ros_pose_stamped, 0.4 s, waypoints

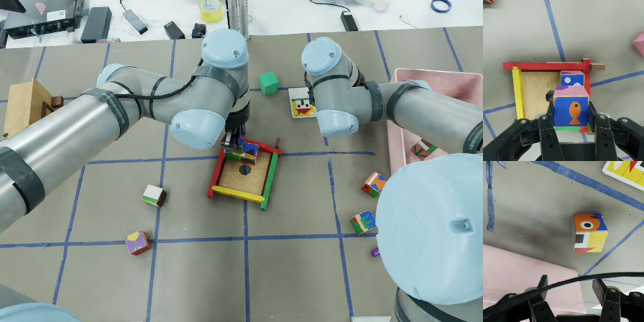R 681 -344 93, 23 -57 -79, 93 37 0, 65. L 546 13 125, 0 0 -100, 97 -25 0, 45. Camera 177 -20 801, 41 3 -91, -2 -100 -4
right_pose: {position: {x: 0.6813, y: -0.3439, z: 0.0934}, orientation: {x: 0.531, y: 0.783, z: -0.182, w: 0.269}}
right_gripper: {position: 0.0648}
left_pose: {position: {x: 0.5459, y: 0.0127, z: 0.1247}, orientation: {x: 0.792, y: 0.611, z: 0.000, w: 0.003}}
left_gripper: {position: 0.0452}

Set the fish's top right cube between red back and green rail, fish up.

right_pose: {position: {x: 0.6813, y: -0.3439, z: 0.0932}, orientation: {x: 0.531, y: 0.783, z: -0.182, w: 0.269}}
right_gripper: {position: 0.0654}
left_pose: {position: {x: 0.5294, y: -0.0690, z: 0.1094}, orientation: {x: 0.798, y: 0.603, z: -0.004, w: 0.000}}
left_gripper: {position: 0.0048}
